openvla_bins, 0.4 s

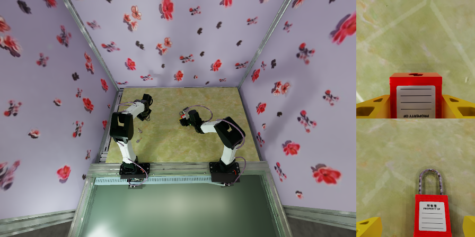R 53 -9 1062, -44 -28 85, 83 -49 27, 67. L -277 -19 1065, -28 27 92, 54 -75 39, 38. Camera 973, 0 -49 -87

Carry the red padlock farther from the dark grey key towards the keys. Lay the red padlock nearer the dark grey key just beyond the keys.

140 142 125 128 129 131 189 123 136 132 129 116 115 70
